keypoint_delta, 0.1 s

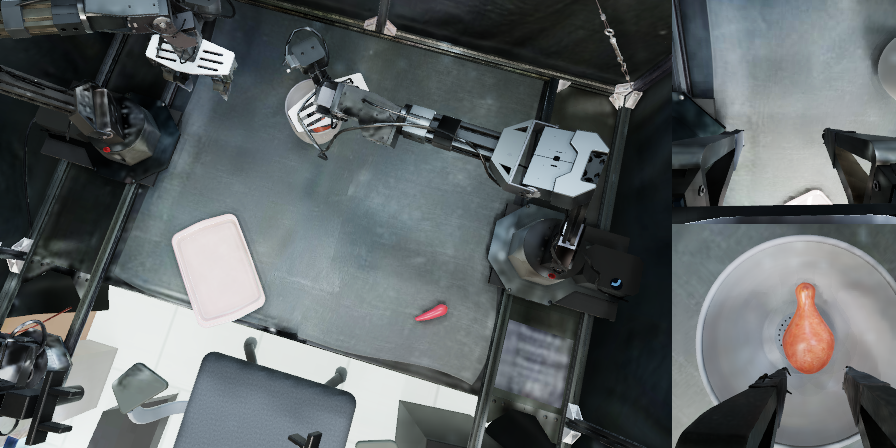R -29 829 402, -22 89 39, 87 0 50, 26. L -251 791 419, 5 100 0, 97 -5 -25, 66. Camera 960, 0 98 19, 100 0 0

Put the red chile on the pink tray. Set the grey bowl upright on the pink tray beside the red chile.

R544485434492504480496503499 L553502499502500504499500492
